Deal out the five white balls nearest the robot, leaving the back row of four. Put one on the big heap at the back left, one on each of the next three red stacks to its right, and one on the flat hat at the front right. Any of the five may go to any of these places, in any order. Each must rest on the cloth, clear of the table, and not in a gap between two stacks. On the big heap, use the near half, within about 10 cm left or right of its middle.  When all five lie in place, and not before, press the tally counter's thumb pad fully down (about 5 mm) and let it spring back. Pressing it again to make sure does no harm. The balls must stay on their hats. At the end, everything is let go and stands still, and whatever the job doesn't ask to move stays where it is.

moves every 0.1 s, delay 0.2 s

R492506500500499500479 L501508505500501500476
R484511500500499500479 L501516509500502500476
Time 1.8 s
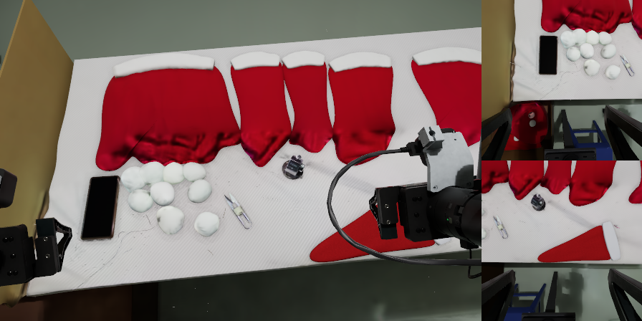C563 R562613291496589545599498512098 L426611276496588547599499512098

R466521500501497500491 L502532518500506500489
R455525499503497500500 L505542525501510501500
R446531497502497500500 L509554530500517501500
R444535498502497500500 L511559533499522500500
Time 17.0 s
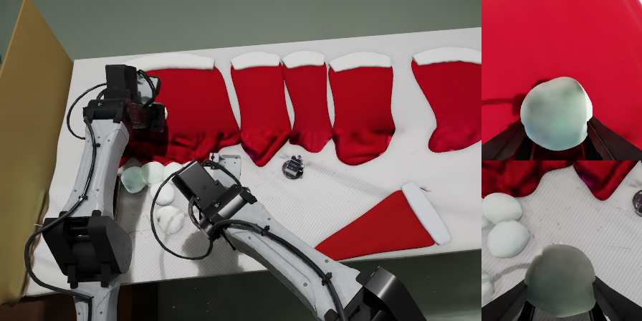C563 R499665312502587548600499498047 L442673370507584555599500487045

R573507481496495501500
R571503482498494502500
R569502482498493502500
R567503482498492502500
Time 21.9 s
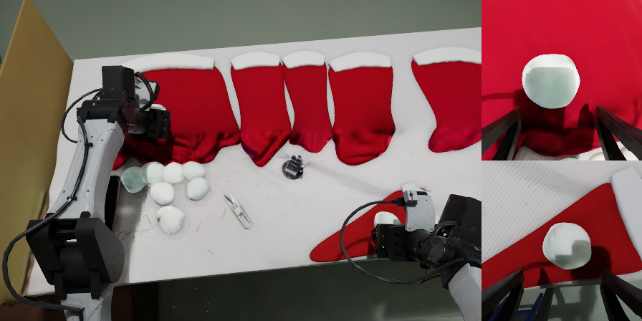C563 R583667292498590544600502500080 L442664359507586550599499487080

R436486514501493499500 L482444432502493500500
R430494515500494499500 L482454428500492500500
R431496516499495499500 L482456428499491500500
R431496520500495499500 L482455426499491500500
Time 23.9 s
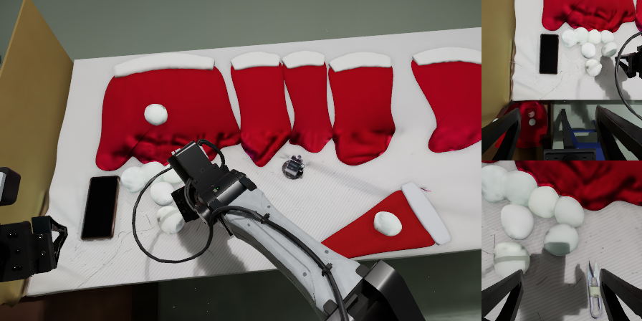C563 R477664314474588539586503552080 L425612277495589545599499513080

R497509502500501497500 L501495500
R498509502500501497500 L501497499
R498509502500501497500 L500498499
R498508501500500497500
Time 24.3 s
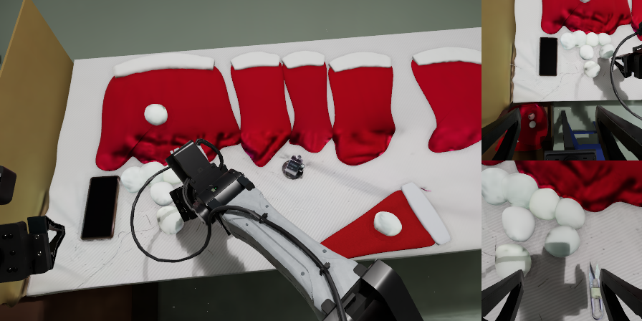C563 R477664314474588539586503551080 L426611277496588548599499511080

R499504500
hold
hold
hold
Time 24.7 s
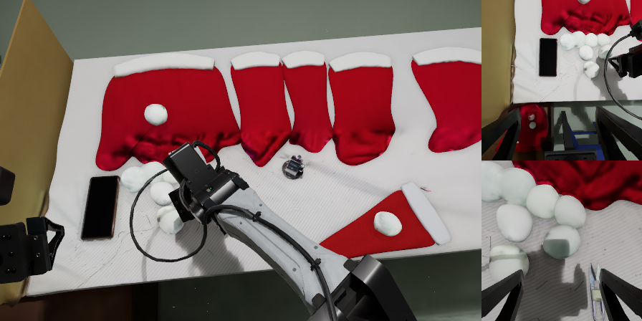C563 R476666314476589539586501551080 L426611277496588548599499511080

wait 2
R497510504
R495519508
R492535515
R491545519
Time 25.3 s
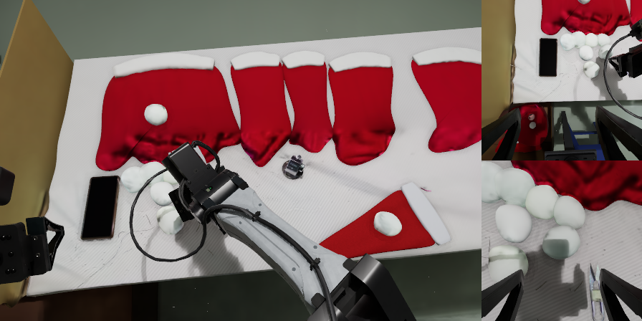C563 R476668315477589539586500551080 L426610277496588548599499511080

R493540518
R496532515
R497516513
R498508512
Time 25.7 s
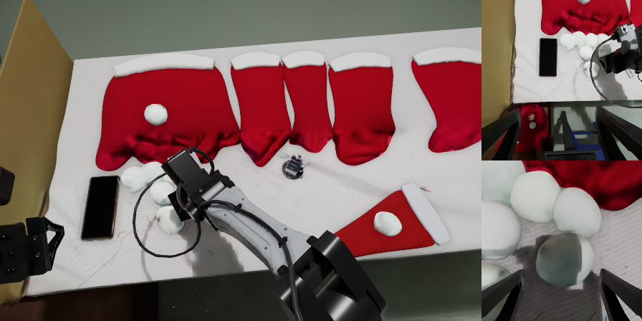C563 R472683319478590537586500551080 L426610277496588548599499511080

R500503510
R502503509
R503502508500500501495
R503502507500500501495
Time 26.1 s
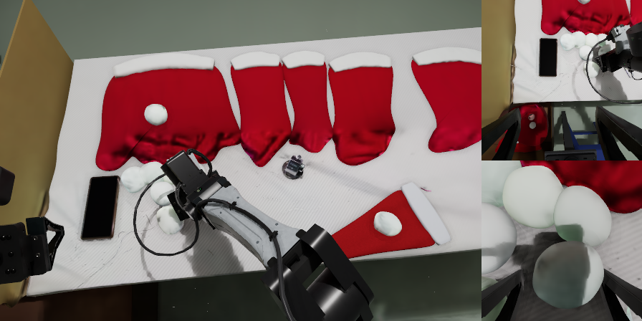C563 R471685320477590538586500551080 L426610277496588548599499511080

R503501507501500501491
R504502506500500501491
R504502505500500501491
R503503502499500501491
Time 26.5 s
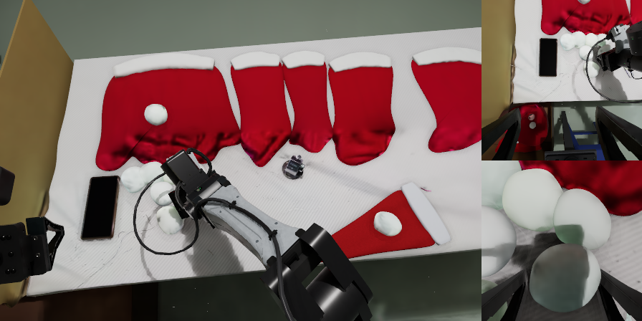C563 R471685322477589539586500551068 L426610277496588548599499511080

R500502500499500501491
R499502498499500500491
R499502498499500500491
R499502498500500500491
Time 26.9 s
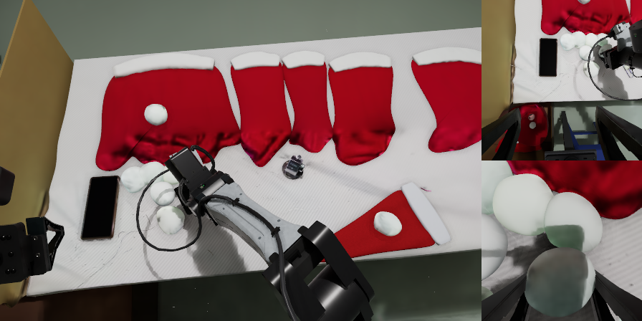C563 R472685323477589539586500551055 L426610277496588548599499511080

R499501498500500500491
R500501498500500500495
R500501498499500500495
R500501498499500500495
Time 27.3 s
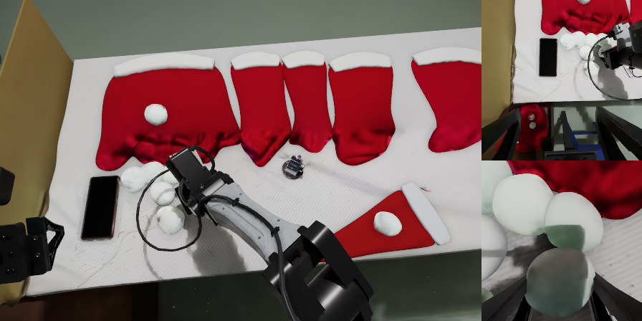C563 R472685323477589540586500551054 L426610277496588548599499511080

R500501498500500500506
hold
R501501499
R502501499
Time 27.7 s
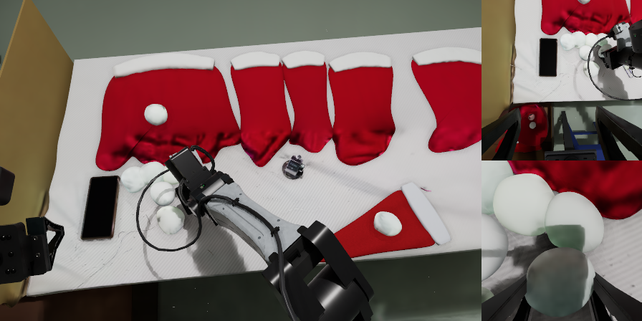C563 R472685323477589539586500551054 L426610277496588548599499511080

R502501499
R501501499
R501501499
R501501499
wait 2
R502490500
R503480500
R507458501
R509434504
R519420517504502504500
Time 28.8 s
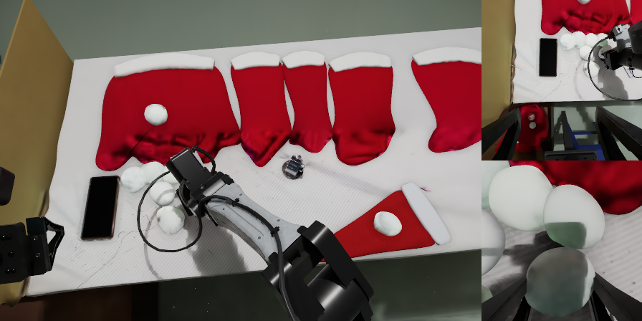C563 R474685320480591536586499551054 L426610277496588548599499511080

R527412530508504507500
R546427539509507507500
R558447541508508506500
R567467540506509503500
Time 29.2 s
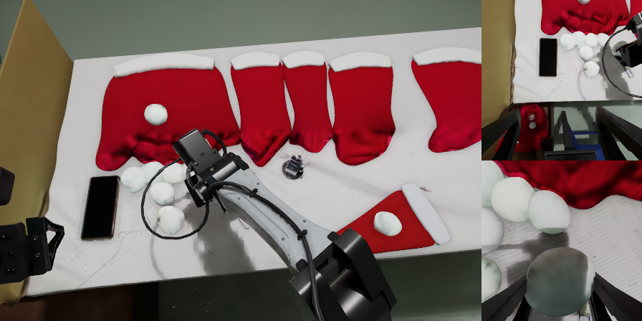C563 R485669325482591536589500546054 L426610277496588548599499511080

R570479536504510502500
R569484532504510501500
R568484532504511502500
R568482534505512502500
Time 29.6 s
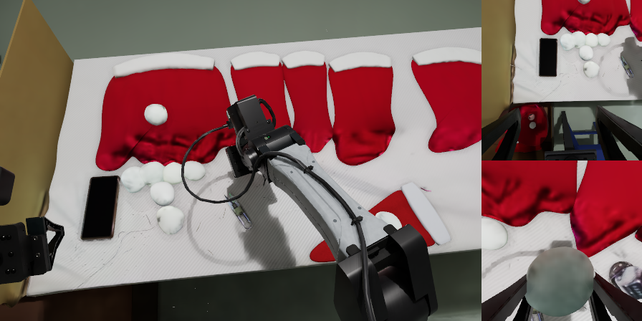C563 R509666338487591540595500532054 L426610277496588548599499511080

R569482536505512502500
R568483538506512501500
R567484542506512501500
R568491541504511501500
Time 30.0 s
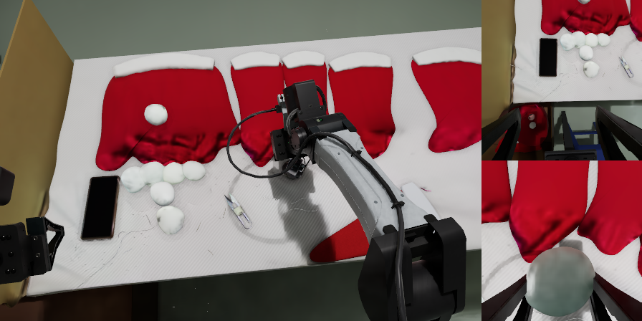C563 R534664348493589544599500515054 L426610277496588548599499511080

R569494540502510501500
R569495539502509500500
R569494539503508500500
R565503537503504500500
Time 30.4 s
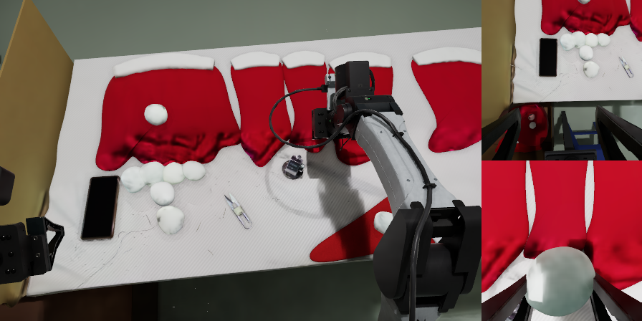C563 R558664360500589546600500500054 L426610277496588548599499511080

R563513536503502500500
R549524528
R535531520502497500500
R518525513502496500500
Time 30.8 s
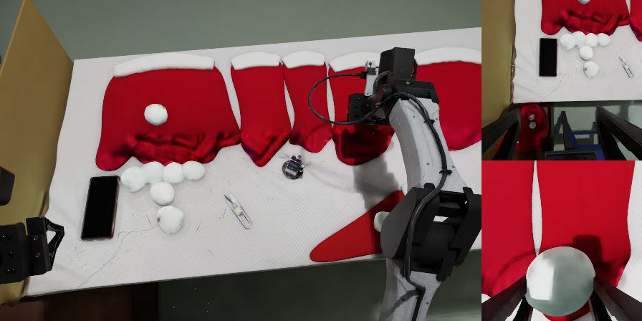C563 R581670371504588547600500492054 L426610277496588548599499511080

R510514513503496500500
R505505511504497500500
R506501510504498500500
R506498507503499500500
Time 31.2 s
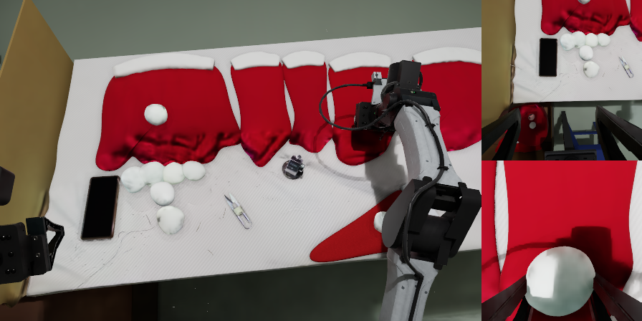C563 R585680372502589545600501494054 L426610277496588548599499511080

R505499504
R505499505
R504498505
R504497505
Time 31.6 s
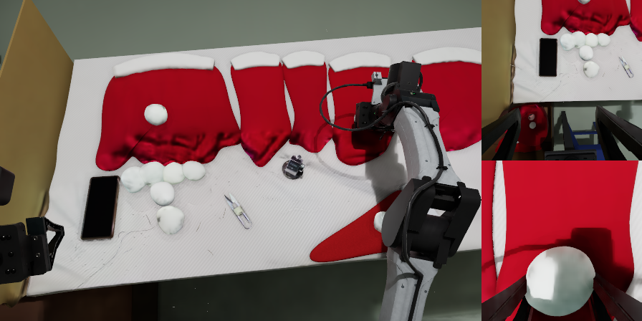C563 R585681373502589546600501494054 L426610277496588548599499511080

R504495505
R504495505
R503496504
R501498502
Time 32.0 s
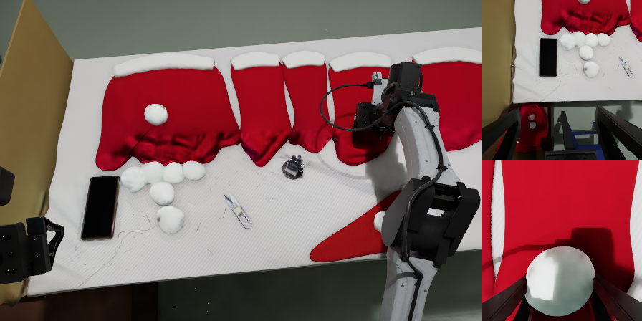C563 R586680374502588547600501494054 L426610277496588548599499511080

hold
hold
hold
R500500499500500500525
R500500499500500500525
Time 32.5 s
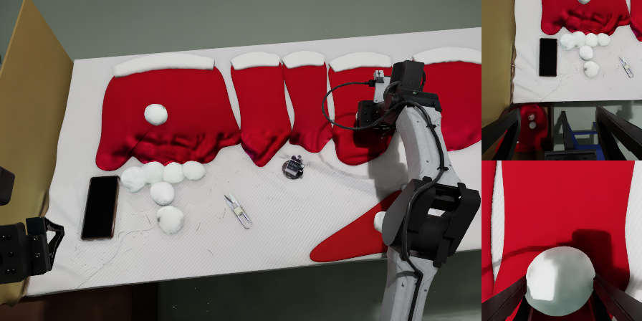C563 R586680375502588548600501495054 L426610277496588548599499511080

R499500499500500500513
hold
hold
hold
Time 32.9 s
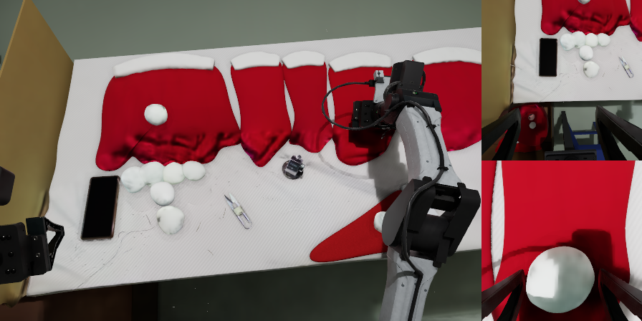C563 R586680375502588548600501495078 L426610277496588548599499511080

R499491495
R499482490
R497459481
R495432475
R480421470505499499500
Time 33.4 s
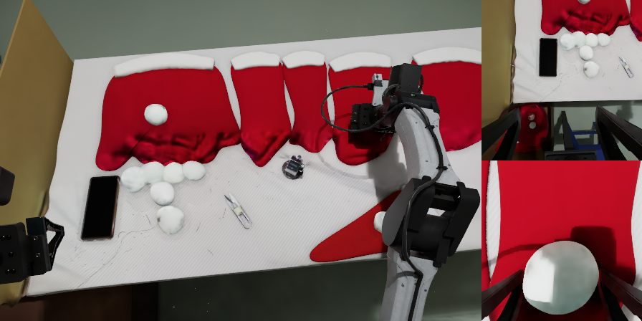C563 R586683371501590544600501495078 L426610277496588548599499511080

R465425466507499499500
R446451461505497499500
R428475459502495499500
R421490457500494499500
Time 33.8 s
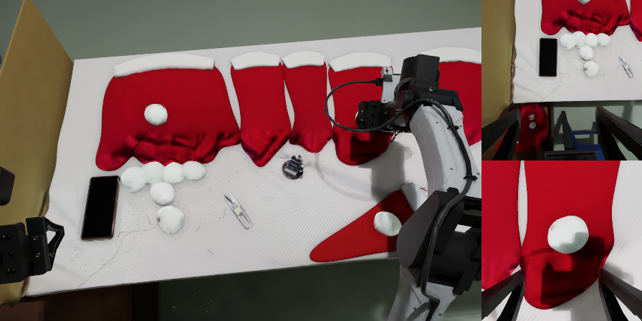C563 R579662360500588548600502497078 L426610277496588548599499511080

R426493456500494499500
R431489457501495499500
R433485458502495498500
R432485459503494498500
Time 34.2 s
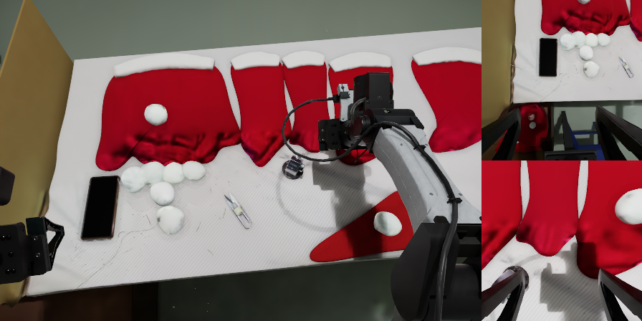C563 R551664346494589545600503509078 L426610277496588548599499511080

R432487458503494498500
R433489458502494499500
R434489458502494499500
R435489458503494499500
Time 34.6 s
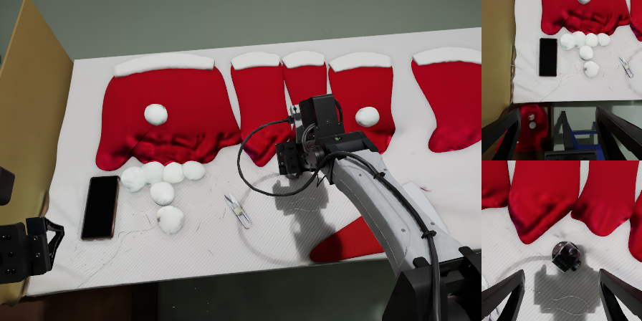C563 R526663332489590543598502522078 L426610277496588548599499511080

R435490458503494499500
R435490458503495499500
R436490459503496499500
R437492459503497499500
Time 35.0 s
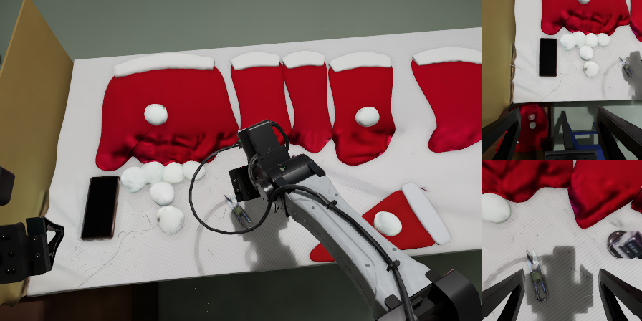C563 R501662318483590541594502535078 L426610277496588548599499511080

R436493461503497500500
R435497465503499500500
R435505467502500499500
R447509473502502499500
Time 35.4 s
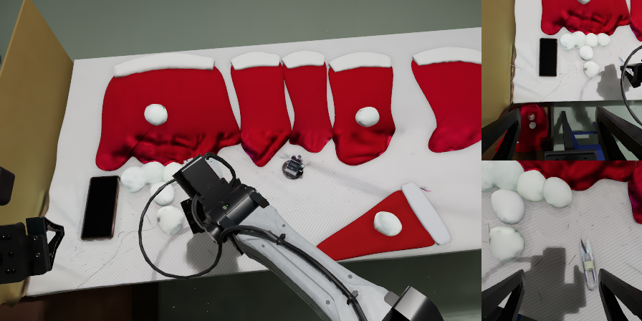C563 R478662303479589539589502545078 L426610277496588548599499511080

R458508480503504499500
R474502490503505500500
R482498495504506500500
R490495500504505500500
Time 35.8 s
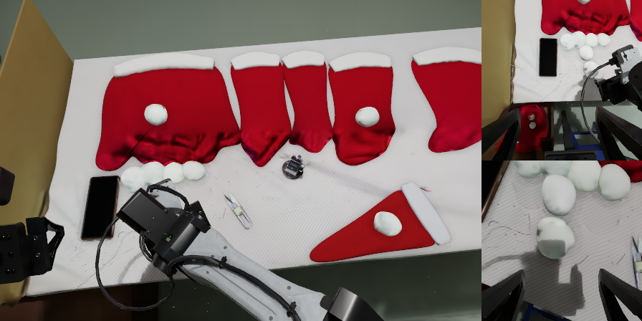C563 R463667294479590537588502547078 L426610277496588548599499511080

R494494501504504500500
R496494502503503499500
R497494502503502499500
R496495502503502499500
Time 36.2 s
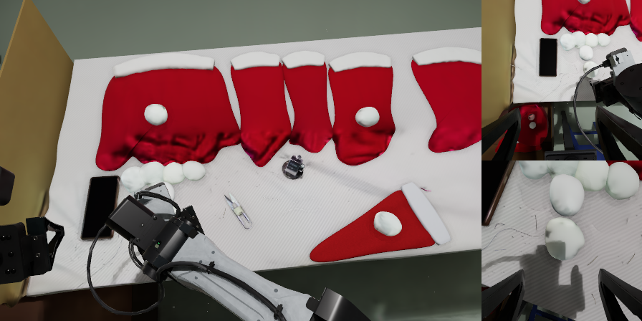C563 R461668294479590538589502545078 L426610277496588548599499511080

R497495502503502499500
R497496501503502499500
R498498500
hold
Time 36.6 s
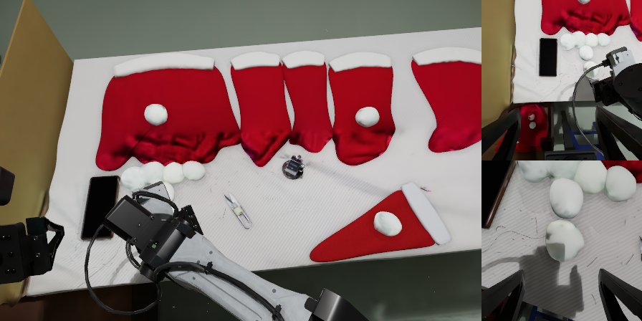C563 R460667294480589540590500544078 L426610277496588548599499511080

hold
hold
hold
hold
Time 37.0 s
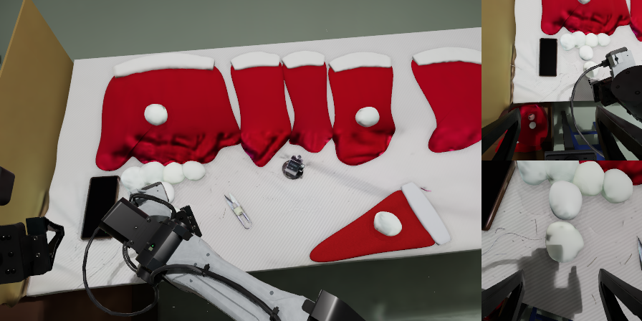C563 R460666294481589542590499543078 L426610277496588548599499511080

R500510504
R499519509
R498535517
R499548521
R504547520498499498500
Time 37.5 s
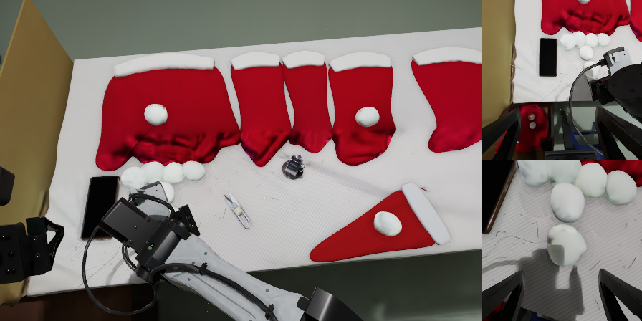C563 R457670296479588543590501543078 L426610277496588548599499511080

R507541517497499497500
R507528510497498498500
R505520506497498499500
R503512504498498500500
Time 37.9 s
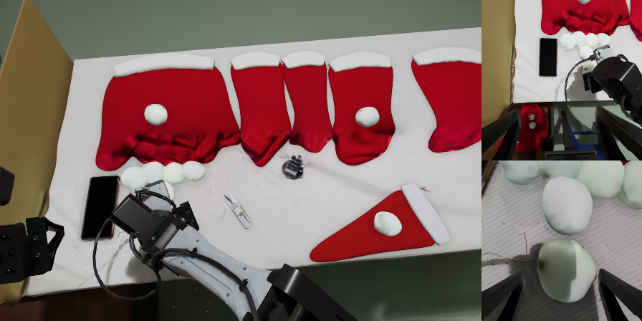C563 R457682302482588543591499542078 L426610277496588548599499511080

R503509504
R503507503498498501495
R503506503498499501495
R504506503498499501491
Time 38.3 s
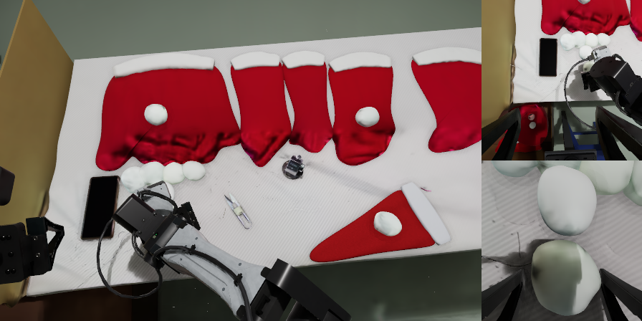C563 R457684302482589543591498542076 L426610277496588548599499511080

R504506503498499501491
R504506503498499501491
R505507501498499500491
R505507498498499499491
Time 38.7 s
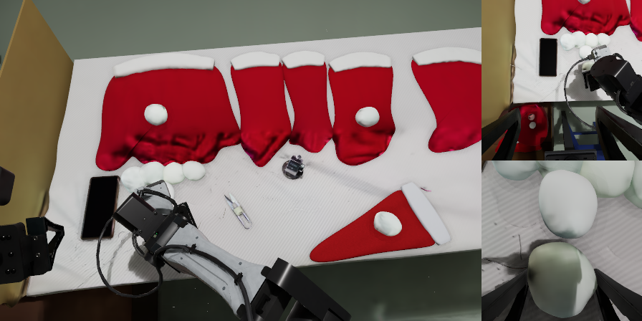C563 R457684303480588543591500542063 L426610277496588548599499511080

R504507496498499499491
R503505497499499499491
R503504498499500499491
R503503498499500499495
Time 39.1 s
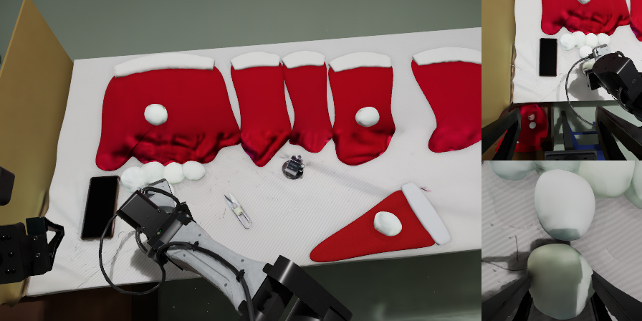C563 R457685303480588542590500543054 L426610277496588548599499511080

R502502499499500499495
R502502499499500499495
R502502499499500499506
R502502499
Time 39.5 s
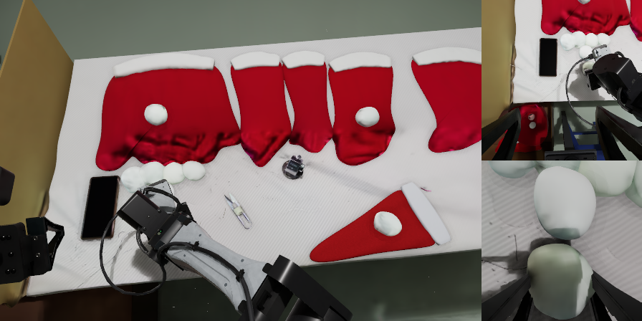C563 R457685303480589542590500543054 L426610277496588548599499511080

R502501499
R502501499
R502501499
hold
R502490501
R503480503
R505456507
R504433513502500503500
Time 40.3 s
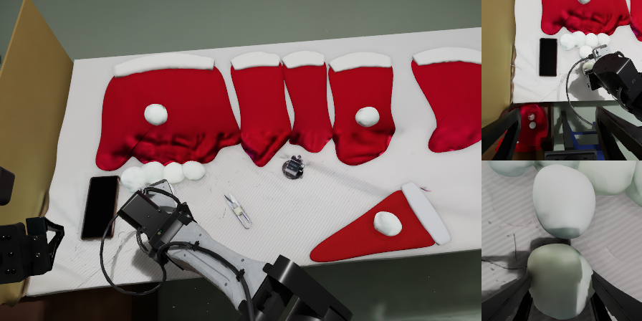C563 R459685303482590540590499543054 L426610277496588548599499511080

R510420528505501507500
R514411542509502511500
R529422554511503512500
R541439559511504510500
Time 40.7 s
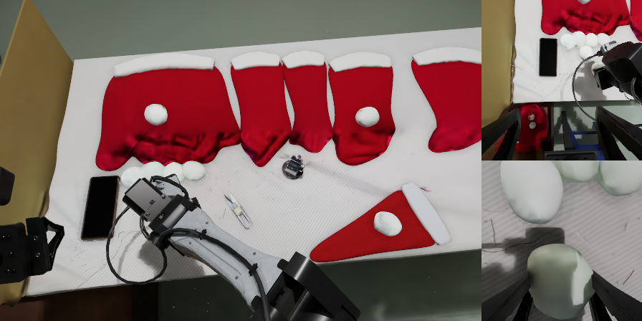C563 R468676306490594533591495541054 L426610277496588548599499511080

R549456559510504508500
R551467557509503506500
R552472554508503505500
R553473553508503505500
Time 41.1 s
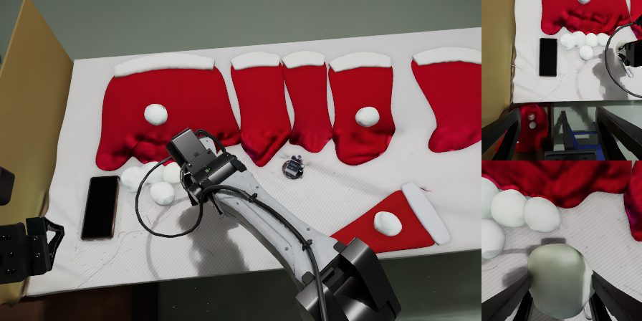C563 R487668325489592538595498532054 L426610277496588548599499511080

R552473555509503505500
R551473558509503505500
R549474562510502505500
R549479562509502504500
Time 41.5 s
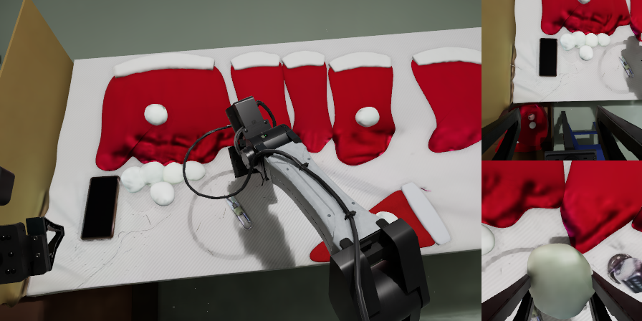C563 R510667340491591540597499524054 L426610277496588548599499511080

R551484560507502502500
R552484560507501502500
R550492560507500502500
R549499559508499502500
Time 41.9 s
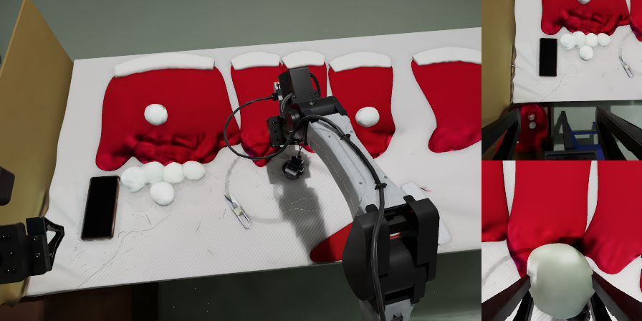C563 R531667358493591541599500517054 L426610277496588548599499511080

R537510548508497501500
R526518537507496501500
R511513526507496501500
R502504524508496501500
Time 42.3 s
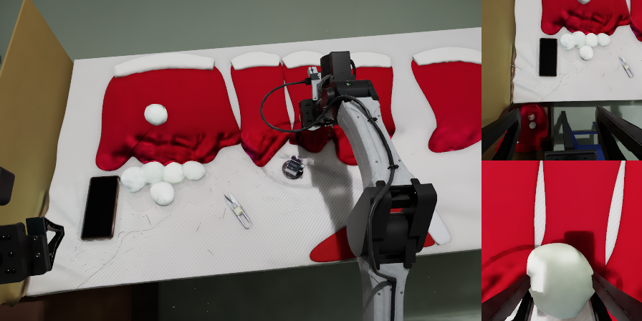C563 R550677371493591541599501514054 L426610277496588548599499511080

R497494521509497501500
R498493519508498501500
R498494514506499501500
R498493513506499500500
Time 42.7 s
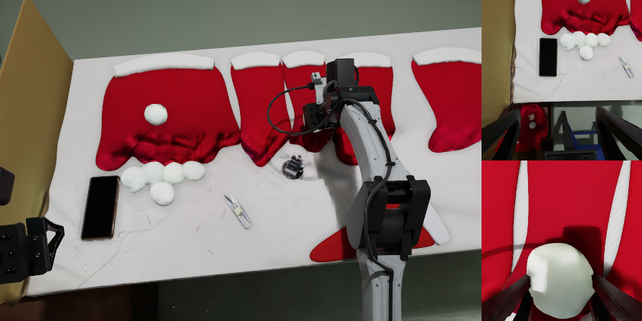C563 R551682374491590543599501517054 L426610277496588548599499511080

R498492512506499500500
R498493512505499500500
R498493510505500500500
R498493510505500500500
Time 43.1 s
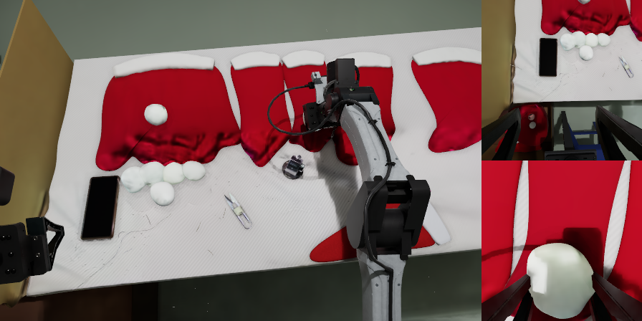C563 R551682375491589544598501518054 L426610277496588548599499511080

R498493508504500500500
R499495504
R499495504
R499495504
